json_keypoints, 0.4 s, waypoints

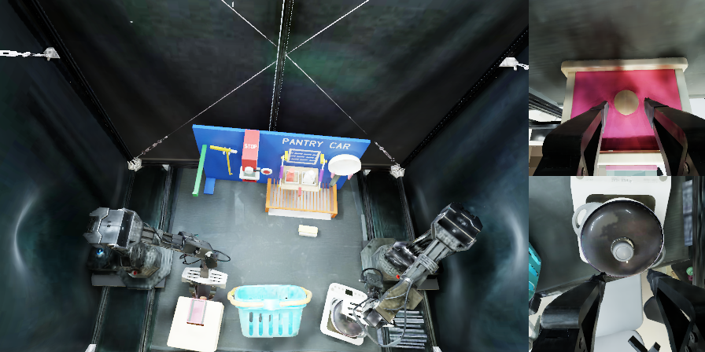R -193 -279 176, 0 -1 -100, -25 -97 1, 40. L -138 231 62, -58 9 -81, -13 -99 -1, 35. Camera -231 66 1244, 45 -4 -89, 1 -100 5
{"right": {"points": [-193.2, -277.8, 296.2, -185.1, -250.0, 176.0, -200.3, -307.7, 176.5]}, "left": {"points": [-69.2, 221.1, 159.5, -142.0, 204.3, 61.6, -134.9, 258.5, 62.4]}}

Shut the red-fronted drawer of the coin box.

{"right": {"points": [-193.3, -278.0, 296.2, -185.0, -249.8, 176.0, -200.3, -308.0, 176.4]}, "left": {"points": [-56.4, 219.6, 164.3, -129.5, 202.0, 66.6, -122.3, 257.7, 67.3]}}
